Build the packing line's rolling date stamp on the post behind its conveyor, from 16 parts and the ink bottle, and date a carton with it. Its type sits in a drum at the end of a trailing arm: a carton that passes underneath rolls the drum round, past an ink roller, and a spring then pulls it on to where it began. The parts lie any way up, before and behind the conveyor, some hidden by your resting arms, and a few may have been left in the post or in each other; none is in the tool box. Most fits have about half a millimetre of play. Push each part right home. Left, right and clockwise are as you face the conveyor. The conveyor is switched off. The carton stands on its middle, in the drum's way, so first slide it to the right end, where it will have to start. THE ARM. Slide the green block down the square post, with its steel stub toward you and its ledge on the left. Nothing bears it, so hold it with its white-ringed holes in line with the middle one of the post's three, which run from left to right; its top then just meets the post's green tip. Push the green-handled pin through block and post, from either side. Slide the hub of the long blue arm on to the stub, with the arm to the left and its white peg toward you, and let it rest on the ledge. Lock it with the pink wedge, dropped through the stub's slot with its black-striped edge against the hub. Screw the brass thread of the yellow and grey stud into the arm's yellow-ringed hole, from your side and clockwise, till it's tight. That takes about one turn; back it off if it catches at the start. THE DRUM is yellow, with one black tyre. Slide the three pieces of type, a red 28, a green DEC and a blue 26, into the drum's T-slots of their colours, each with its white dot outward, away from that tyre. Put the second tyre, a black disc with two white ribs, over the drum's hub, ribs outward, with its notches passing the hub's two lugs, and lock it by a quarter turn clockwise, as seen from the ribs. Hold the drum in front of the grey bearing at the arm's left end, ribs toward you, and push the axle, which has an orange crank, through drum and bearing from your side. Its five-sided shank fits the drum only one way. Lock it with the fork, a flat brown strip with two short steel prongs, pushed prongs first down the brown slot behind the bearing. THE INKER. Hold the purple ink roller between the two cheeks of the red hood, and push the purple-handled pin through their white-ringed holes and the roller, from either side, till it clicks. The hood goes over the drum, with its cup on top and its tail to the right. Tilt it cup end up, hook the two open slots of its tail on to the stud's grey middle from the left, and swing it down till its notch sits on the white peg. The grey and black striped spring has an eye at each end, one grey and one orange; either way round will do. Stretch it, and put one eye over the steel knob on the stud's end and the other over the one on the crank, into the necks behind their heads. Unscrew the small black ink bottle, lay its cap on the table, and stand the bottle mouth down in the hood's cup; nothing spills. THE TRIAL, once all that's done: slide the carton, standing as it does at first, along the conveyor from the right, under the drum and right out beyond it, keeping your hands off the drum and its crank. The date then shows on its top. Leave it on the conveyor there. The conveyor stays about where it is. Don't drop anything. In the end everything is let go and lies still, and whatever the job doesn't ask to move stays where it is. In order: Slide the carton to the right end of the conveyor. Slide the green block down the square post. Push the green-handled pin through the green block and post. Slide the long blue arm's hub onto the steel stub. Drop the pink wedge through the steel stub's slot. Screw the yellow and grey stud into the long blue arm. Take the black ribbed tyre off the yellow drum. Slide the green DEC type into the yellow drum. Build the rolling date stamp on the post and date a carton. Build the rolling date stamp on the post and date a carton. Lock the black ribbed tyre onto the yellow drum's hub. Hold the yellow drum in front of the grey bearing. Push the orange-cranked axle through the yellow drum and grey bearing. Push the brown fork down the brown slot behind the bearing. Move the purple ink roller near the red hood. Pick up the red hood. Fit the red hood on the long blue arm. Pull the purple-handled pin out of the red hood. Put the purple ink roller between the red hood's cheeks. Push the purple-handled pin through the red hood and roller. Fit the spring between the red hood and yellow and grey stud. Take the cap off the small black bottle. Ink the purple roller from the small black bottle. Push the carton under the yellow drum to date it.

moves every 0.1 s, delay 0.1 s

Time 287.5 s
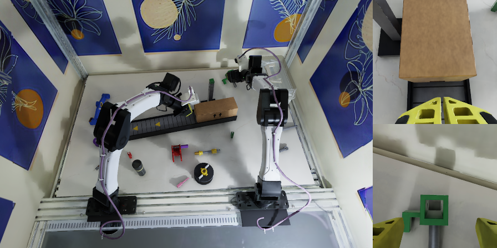C557 R558717472467557576592500540065 L499713403562577513521500402000

R491516509
R493516504497501501500
R495516503496502501500
R496516503496502501500
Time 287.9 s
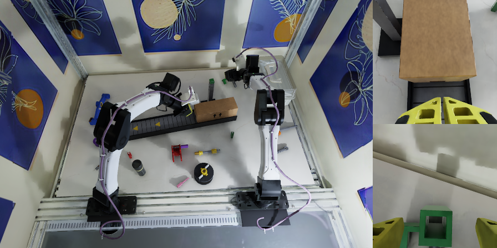C557 R556718475466555576591499541065 L499713403562577513521500402000

R495516505496502501500
R494517504495502501500
R494519503494502501500
R495519499494503501500
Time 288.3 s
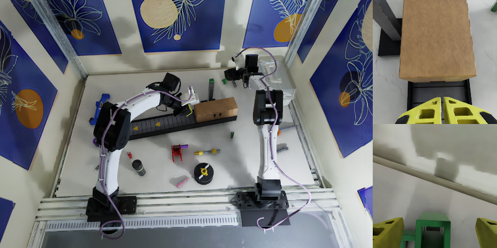C557 R555718478466553577591498541065 L499713403562577513521500402000

R496519497493503501500
R498518495493503501500
R498518495493503501500
R499518495493503501500
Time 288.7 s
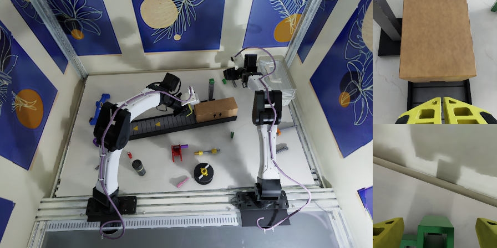C557 R554719479465553577591498542065 L499713403562577513521500402000

R499518495493503501500
R499516496494503501500
R499511497496502500500
R500504499
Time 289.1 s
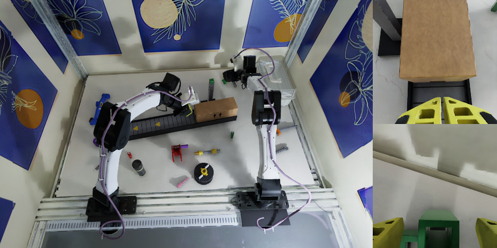C557 R554723478466557575592501540065 L499713403562577513521500402000

hold
R501497501
R501497501
R501497501
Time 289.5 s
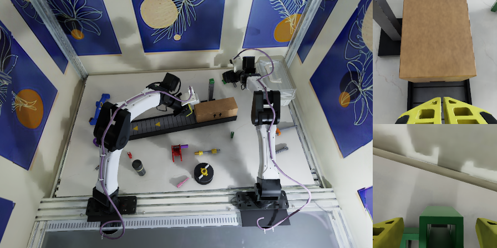C557 R553724477467558575592501539065 L499713403562577513521500402000

R501497501
R501497501
R501497501
R501497501
R501497501
R500498501
R501498501
R501498501
R500498500
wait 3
R500498500500500500460
R500499500500500500460
R500498500500500500472
R500499500500500500489
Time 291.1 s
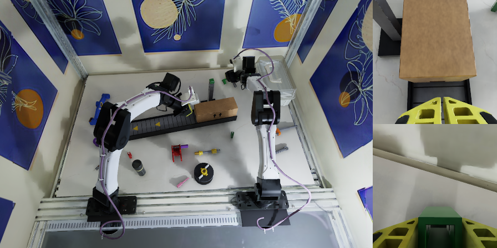C557 R554724477467558575592501539032 L499713403562577513521500402000

R500499500500500500489
R500499500500500500489
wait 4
L505487494499495496540
L510474488497490491540
L509472488497490491533
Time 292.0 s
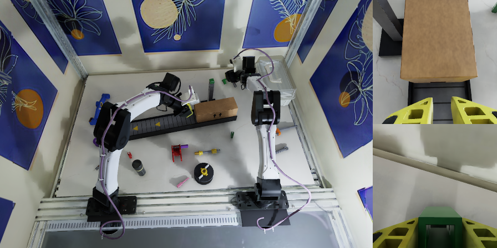C557 R554724477467558575592501539032 L499714403563577514523499403027

L513457484497487487509
L518445485499484483505
L519444481497481481500
L520444482497479480500
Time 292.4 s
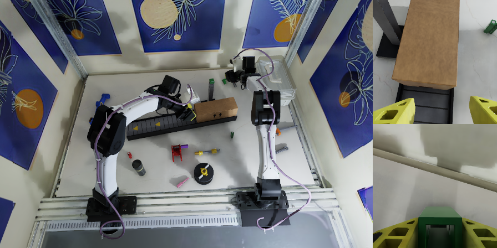C557 R554724477467558575592501539032 L502707399567572519535491407048

L520448484496477480500
L517453486496476481500
R500487500 L515455487496475480500
R500476500 L514456488497475480500
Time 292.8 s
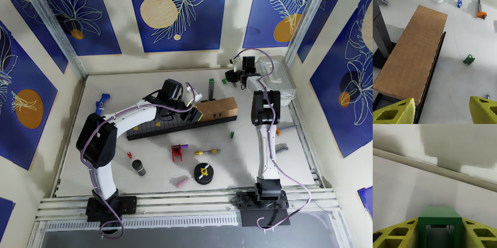C557 R554724477467558575592501539032 L508696391574561528550479416048

R498466490499501501490 L512458491497476480500
R496457480498502502490 L511459494498478481500
R494451473497503502490 L508462496499480483500
R492443469497505503490 L505465496500481484500
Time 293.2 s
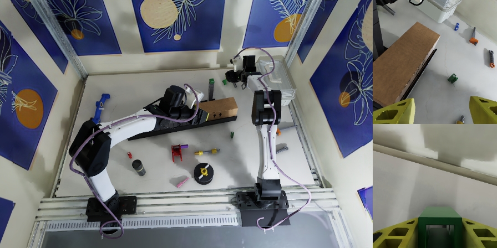C557 R554722474468562571592504539032 L513689386576553538560466428048

R488441467498505504490 L504467495500481484500
R486448462496506504490 L504467495500481484500
R488464469496505504490 L502469498501485487500
R490471468495505503490 L501469498501485486500
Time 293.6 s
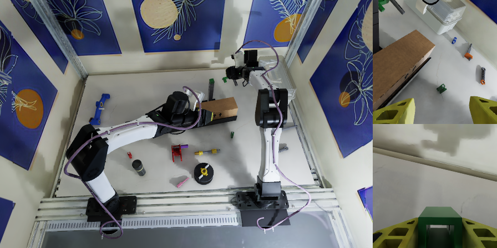C557 R551707465469563571593507535032 L517685383575547547566456438048

R492474464494506504490 L500469497501484486500
R492473456492507504490 L501469493501483485500
R492471465494506503490 L501471495502486487500
R490466465496505503490 L500470496502485486500
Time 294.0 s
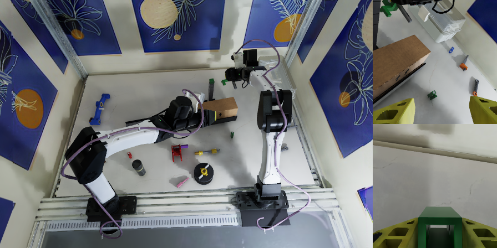C557 R549703455470568567595512530032 L519682380573542553568449447048

R490468462495506504490 L498471497501484486500
R491473454492507504490 L499470494500483485500
R493478462494506503490 L498472496501486486500
R492478461494506503490 L497471497501485486500
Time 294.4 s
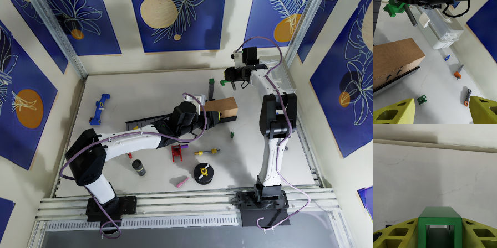C557 R547695446471571565595516526032 L522680377571538560569442456048

R492479458493506503490 L496472497501483485500
R491480451491507504490 L497472493500482484500
R493482460493506503490 L497474495501485486500
R493481459493506503490 L495476496500485486500
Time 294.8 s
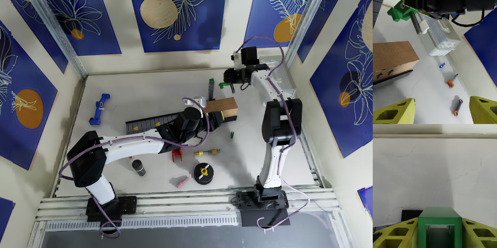C557 R544689435472574561596520521032 L525677374567533566567435464048

R493483456492507503490 L494477498499483486500
R492485449489507504490 L497478495499482485500
R493488456491506503490 L497479496500485487500
R494487456492506503490 L498479497500485486500
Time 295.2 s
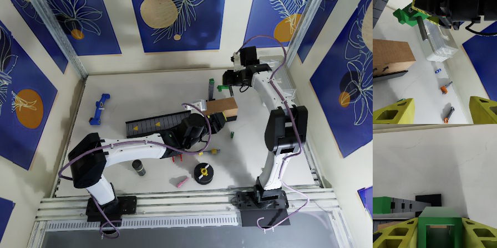C557 R541684425472576558596524516032 L526675371562530572565429473048

R495490453491507503490 L498480498499484486500
R494491447489508503490 L501481495499482485500
R495492456491507502490 L501483497499485487500
R495492455491507502490 L501486498499484487500
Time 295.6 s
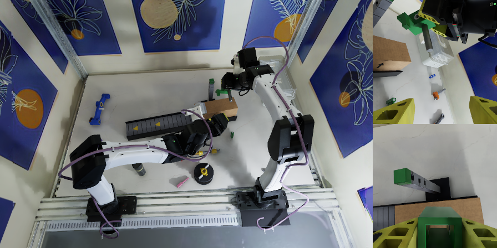C557 R539679414472579554596527510032 L527672368557526578560422481048

R496495452490508503490 L500489498499483487500
R495497446488508503490 L502489495498482486500
R497497454490507502490 L501490496499485488500
R498498458491507502490 L500491497499485488500
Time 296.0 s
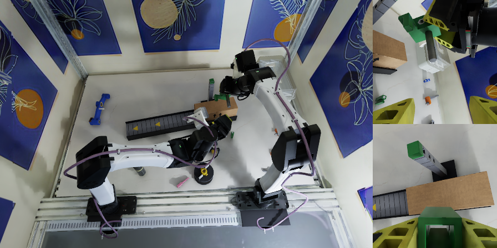C557 R536676403471582549595531504032 L529671365551523583554416490048

R500503461491507501490 L498493498499484489500
R500505462491506501490 L499495496499485489500
R500505465492505501490 L499496495499487490500
R501503470493505500490 L497496497499488492500
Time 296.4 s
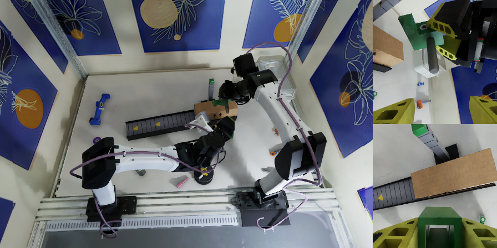C557 R534674394471584546594533498032 L531671363545520587547412496048

R502504477495504500490 L496495501500489494500
R503505483496503499490 L497497499500489494500
R504505486497503499490 L498501497499489495500
R504505488497502499490 L499504495499489495500
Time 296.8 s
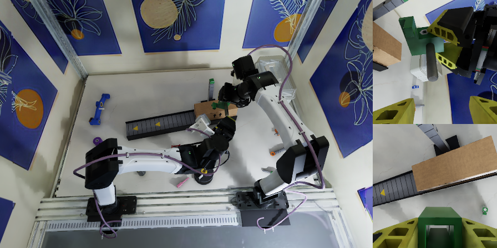C557 R534674390471585544594534495032 L532670362540518590540408500048

R504504488497502499490 L499505494498489496500
R503504488498502499490 L498506495498488497500
R503503490 L497506496498488498500
R502501493 L495506498499490500500
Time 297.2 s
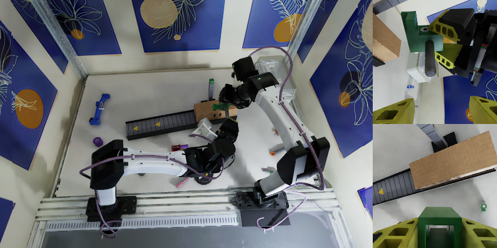C557 R534675389472586543594533493032 L534670360536517592532406505048

R501500498 L492507499500492502500
L491506500501494503500
L492505500501495504500
L493506500501495504500
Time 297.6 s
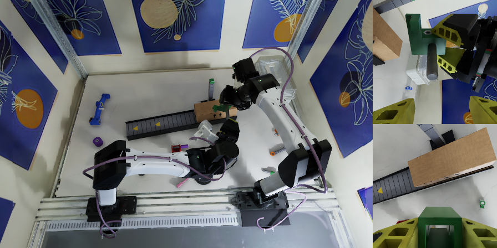C557 R535675387473586543594533492032 L534670360533517593530405507048

L494506500501496504500
L495506499501497504500
L497505499500498503500
L498504500500499503500
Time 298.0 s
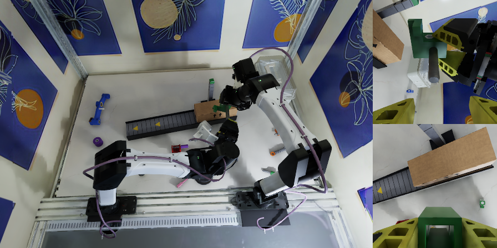C557 R535675387473586543594533492032 L533671360530517594531405507048

L499503500
hold
hold
hold
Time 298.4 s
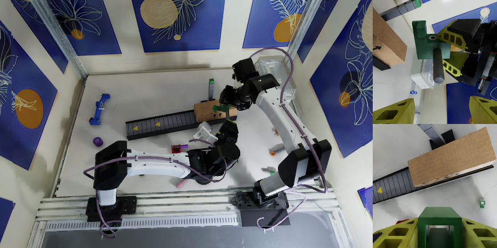C557 R535675387473586543594533492032 L532672360529518594533406508048

hold
L502501512
L503503521
L504503524
L507500525
L511495521500503497500
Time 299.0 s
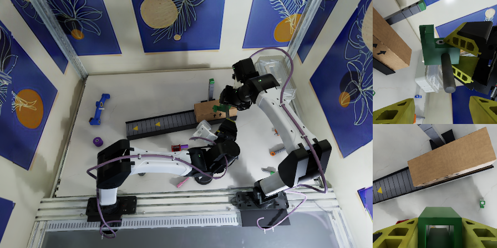C557 R535675387473586543594533492032 L531675364526519595536407509048

L513491516501504496500
L513491514501504496500
L510492510501504496500
L510492510501504496500
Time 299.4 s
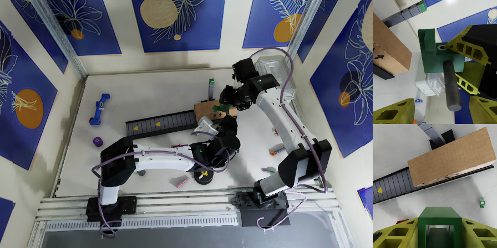C557 R535675387473586543594533492032 L532676368526520595537407509048

L510492510501504496500
L510492511501504496500
L510492512501503496500
L510492511501503496500
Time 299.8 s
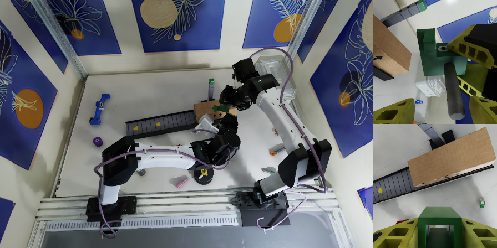C557 R535675387473586543594533492032 L533676370526520594537408509048

L509491508501503495500
L508491505501504496500
L507490504501504496500
L507490504501503496500
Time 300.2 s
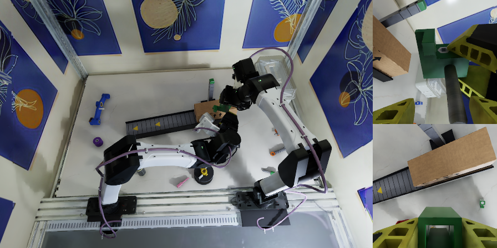C557 R535675387473586543594533492032 L534677372526520594537408510048

L507490504501503495500
L506491504501503496500
L504494503501502497500
L503497501
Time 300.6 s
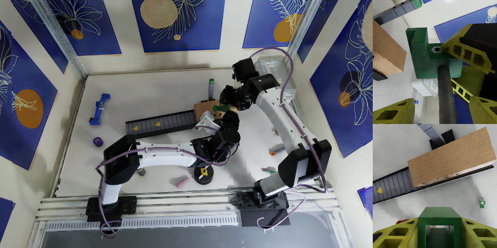C557 R535675387473586543594533492032 L535675373528519594535407508048

L501498500
L501500499
hold
hold
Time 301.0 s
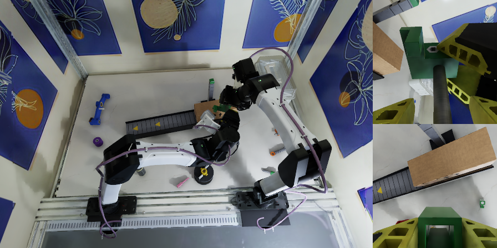C557 R535675387473586543594533492032 L536674373529518594533406508048

L500501500500500500460
L500501500500500500460
L500501499500500500478
L500500499500500500494
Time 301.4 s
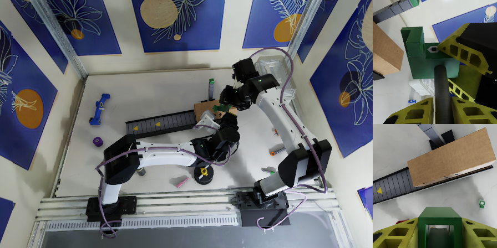C557 R535675387474586543594533492032 L536674373529518594534406508013

L500500499500500500494
L500500500500500500494
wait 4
R500500500499500500516 L492498513501498500490
R500500500499500500516 L484496526501496500490
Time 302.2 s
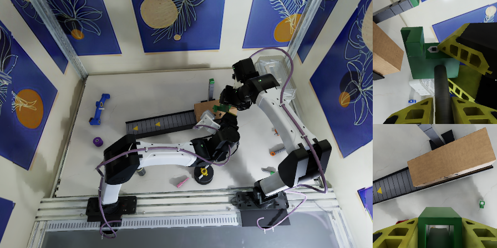C557 R535675387474586543594533492033 L536674373529518594534406508013

R500500500500500500512 L481495531501495500490
R503493497 L477493537502494500490
R507488492 L475491539503493500490
R510483488 L469489544504491499490
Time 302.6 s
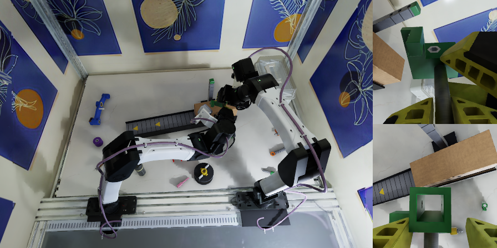C557 R534674388472585544594534493047 L533675380529519594535407508013

R511484487 L471489538504490499490
R516484481495502498500 L468487541504489498490
R523486476493503497500 L470485540505490497490
R527484472491504497500 L471482541505491497490
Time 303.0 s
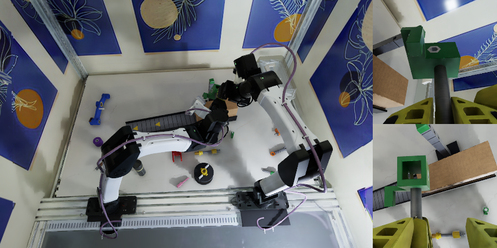C557 R535669389472584547593535492047 L525675392522519596537408510013

R522487475493503498500 L479482531505493496490
R525492481493506499500 L482482530505495496490
R530498485494509500500 L485482530505496497490
R536500488493512501500 L483482535505496497490
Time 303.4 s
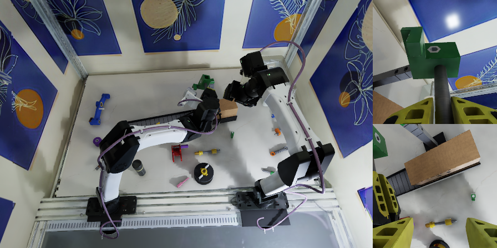C557 R541668385477588542594532484047 L516673403512516598536407511013

R527498489495510501500 L487483527504497497490
R525501487495510502485 L483483529504496498490
R525504486494511503485 L483483530505496498490
R532507485492515503491 L481483536505496498490
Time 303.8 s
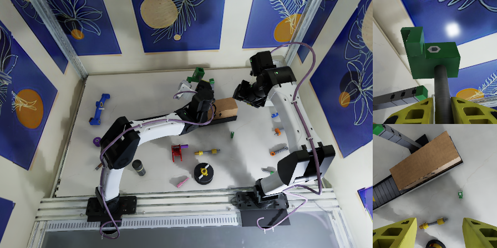C557 R550669385482590540592530474037 L511672413507514599536407511013

R525506484493512503500 L487485526505497498490
R525509481492513504500 L483485529505496499490
R530512478491515504500 L483483530505496499490
R529511478492515504500 L486482527505497498490
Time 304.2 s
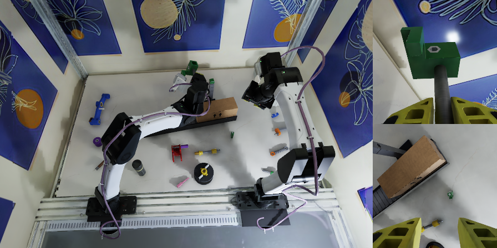C557 R559673385486592537587529461032 L505671423502513599537408511013

R530511475492517505500 L492484517504499498490
R530512473492518505500 L496486507504500498490
R524510475493516505500 L501487502503501497490
R524512473492517505500 L502488501503501497490
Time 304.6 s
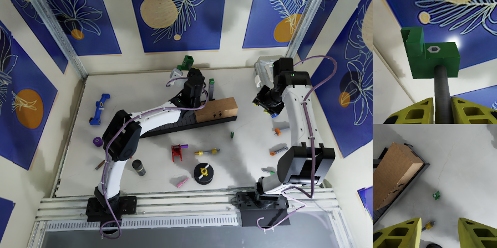C557 R570678381490594532578528444032 L501670429499511599537408511013

R525514471491518506500 L503488500503501497490
R521511472492516506500 L502488500503501497490
R521513469492517506500 L502489500503501497490
R519514467492518507500 L501491500502501498490
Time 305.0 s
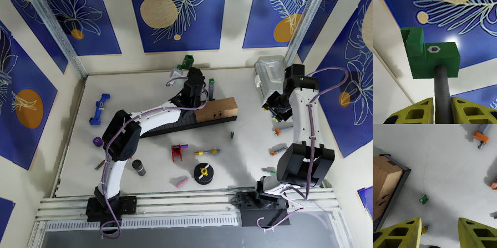C557 R579683377492596527567525430032 L501669429499510599536407510013

R515511470493516506500 L501493500
R516512468493517506500 L500495500
R515515466493519507500 L500496500
R512512469494516507500 L499498499
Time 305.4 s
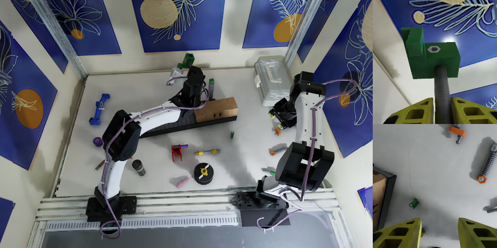C557 R585689370493597522554522419032 L501667429500509600535407508013

R512513468494518507500
R511514467494519507500
R508512471495516507500
R507513470495517507500
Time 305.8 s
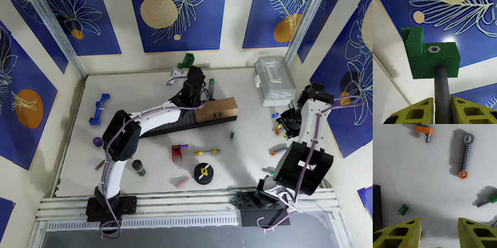C557 R591695362491598516538518409032 L501667429500509600535407508013

R506515468495519507500
R504512472496516506500
R503513471496518507500
R502515470496519507500
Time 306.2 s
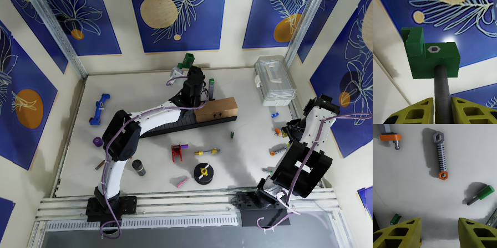C557 R595700355489599512522514404032 L501667429500509600535407508013

R502522462495523509500
R499524460494525509500
R496523465495523509500
R494519471497521508500
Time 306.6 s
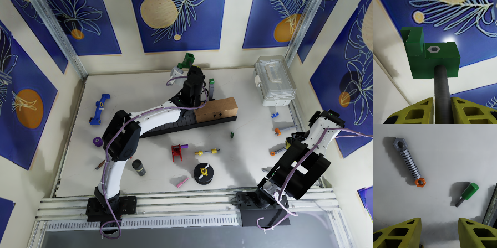C557 R598708344484598508500508400032 L501667429500509600535407508013

R494515476498518507500
R494508484499513505500
R492506487499511505500
R491506488500510505500
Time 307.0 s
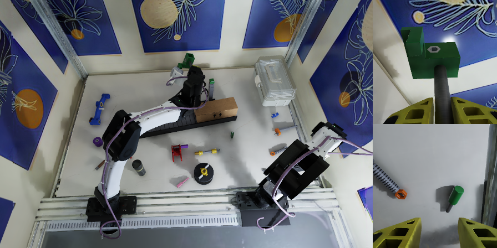C557 R598714337481598507484504401032 L501667429500509600535407508013

R490507487499510505500
R490505488499509505500
R490503490499508504500
R491503490500508504500
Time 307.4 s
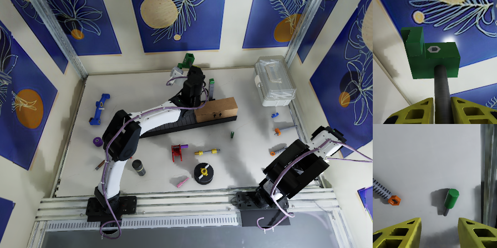C557 R597717335479598507478503402032 L501667429500509600535407508013

R490503489499509505500
R490503489499509505500
R490502491499507504500
R490500493500505504500
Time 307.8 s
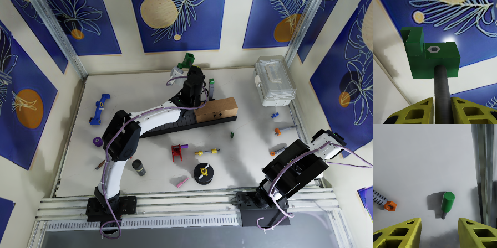C557 R597719333479597508473502404032 L501667429500509600535407508013

R491498495500504504500
R491497495500504504500
R491497495500504504500
R491497495500504504500
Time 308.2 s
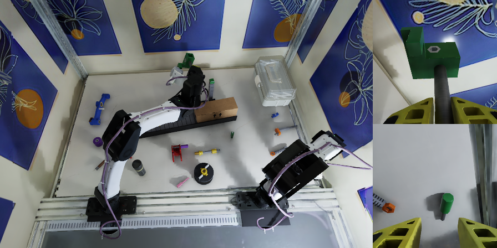C557 R597720333478597508472502404032 L501667429500509600535407508013

R491497495500503504500
R491497495499502503500
R491498496498501503500
R493499496498500503500
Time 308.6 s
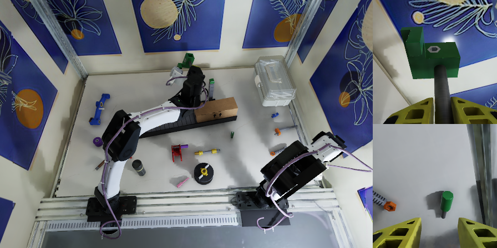C557 R597719332478597510469503405032 L501667429500509600535407508013

R495500497
R497500499
hold
hold
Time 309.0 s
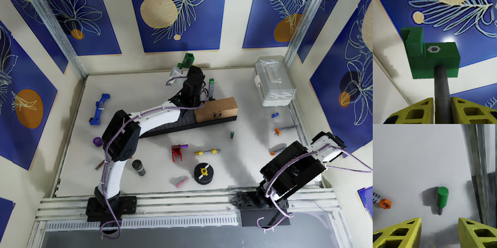C557 R595719331476597509469501405032 L501667429500509600535407508013

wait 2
R493511501499501496509
R488519502498502493509
R489520503498502491505
R500517507499504488500
